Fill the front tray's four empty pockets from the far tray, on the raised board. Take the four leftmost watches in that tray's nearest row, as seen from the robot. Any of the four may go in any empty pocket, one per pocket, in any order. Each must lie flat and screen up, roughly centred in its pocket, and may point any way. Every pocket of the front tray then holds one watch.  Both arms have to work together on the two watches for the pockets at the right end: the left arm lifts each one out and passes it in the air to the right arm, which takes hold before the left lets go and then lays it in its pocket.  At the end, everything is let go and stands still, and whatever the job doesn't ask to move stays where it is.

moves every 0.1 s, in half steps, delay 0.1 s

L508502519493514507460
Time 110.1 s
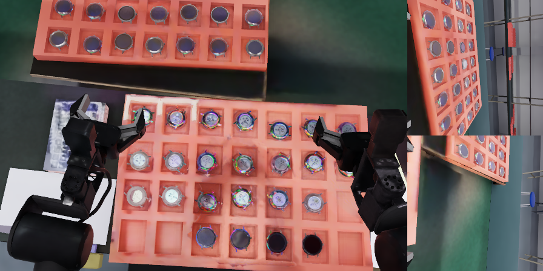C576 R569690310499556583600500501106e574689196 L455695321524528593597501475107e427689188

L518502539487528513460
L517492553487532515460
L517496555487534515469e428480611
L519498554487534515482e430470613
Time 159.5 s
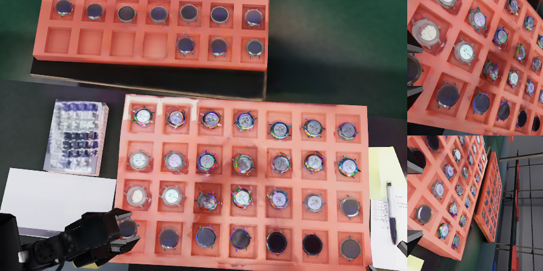C576 R583698244448529580584500554069e602631136 L462708255557579523536501407042e369610219

L508504483
L509504485
L507500489
L504498496
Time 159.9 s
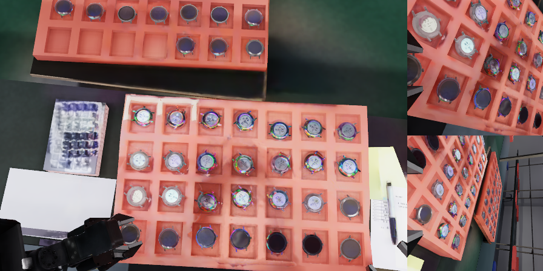C576 R583698244448529580584500554069e602631136 L463709252557579523536501407042e369611219

hold
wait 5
L502506498
L502514498
L500518498
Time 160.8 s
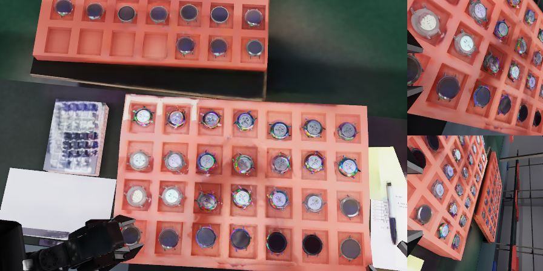C576 R583698244448529580584500554069e602631136 L464709252558579522535501407042e369612219

L498518500
L498518500
L498518500
L498518498
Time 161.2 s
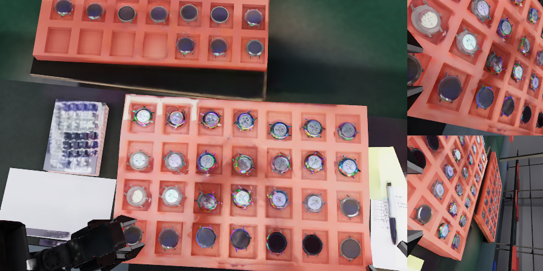C576 R583698244448529580584500554069e602631136 L464712252558578523536501407042e369615219

L498512498
L498508498498500500514
L498504500498500500507
hold
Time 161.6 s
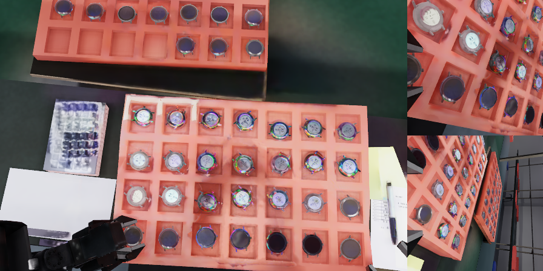C576 R583698244448529580584500554069e602631136 L464714252558579522535500406047e369617219

hold
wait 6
L500488500
L500478500
L502468500
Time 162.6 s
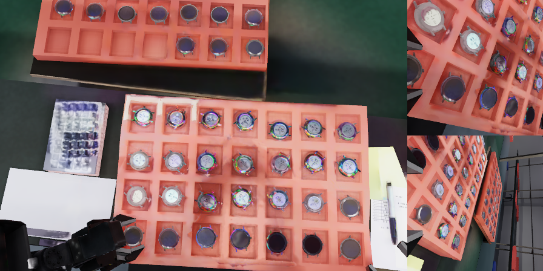C576 R583698244448529580584500554069e602631136 L464713252558579521536499407049e369615219

L502464502
L484456499502500500521
L466450497502500500521
L449456491500500502515
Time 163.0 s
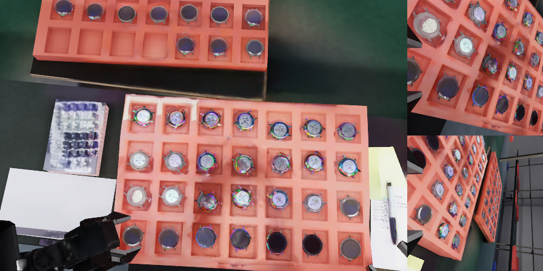C576 R583698244448529580584500554069e602631136 L462705252558578522536500407060e370605219

L445462489
L463480491
L486496495
hold
